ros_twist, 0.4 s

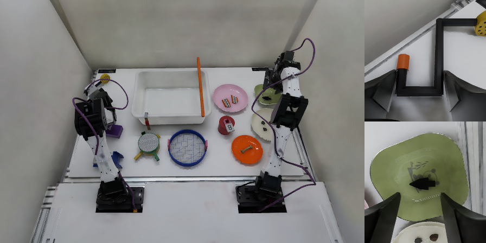R 541 -459 67, 40 -10 -91, -24 -97 0, 60. L 503 504 26, 69 67 -28, 72 -68 13, 70. Camera -201 36 959, 52 0 -85, -1 -100 0

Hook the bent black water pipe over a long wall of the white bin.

right_twist: {linear: {x: 0.000, y: 0.000, z: 0.000}, angular: {x: 0.00, y: 0.00, z: 0.00}}
right_gripper: {position: 0.060}
left_twist: {linear: {x: -0.001, y: -0.001, z: 0.092}, angular: {x: -0.04, y: -0.02, z: 0.02}}
left_gripper: {position: 0.029}
